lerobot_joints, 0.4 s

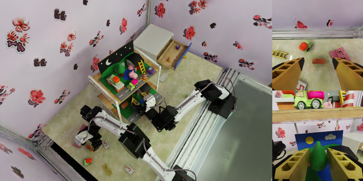R joints 66 136 96 77 79 -34, 368 100 253, 96 -27 10, -27 -96 -4, 40. L joints -2 139 119 -68 -44 -89, 473 415 67, 1 70 -71, 100 -2 0, 72. Camera 119 448 1024, 31 -42 -86, -81 -59 0
{"right_j1.pos": 65.9, "right_j2.pos": 135.6, "right_j3.pos": 96.0, "right_j4.pos": 77.0, "right_j5.pos": 79.3, "right_j6.pos": -34.5, "right_grip.pos": 43, "left_j1.pos": -1.8, "left_j2.pos": 139.3, "left_j3.pos": 118.5, "left_j4.pos": -68.3, "left_j5.pos": -44.5, "left_j6.pos": -89.3, "left_grip.pos": 77}

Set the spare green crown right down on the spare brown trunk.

{"right_j1.pos": 65.5, "right_j2.pos": 139.0, "right_j3.pos": 99.8, "right_j4.pos": 77.2, "right_j5.pos": 80.2, "right_j6.pos": -37.3, "right_grip.pos": 33, "left_j1.pos": -1.8, "left_j2.pos": 139.3, "left_j3.pos": 118.5, "left_j4.pos": -68.3, "left_j5.pos": -44.5, "left_j6.pos": -89.3, "left_grip.pos": 76}
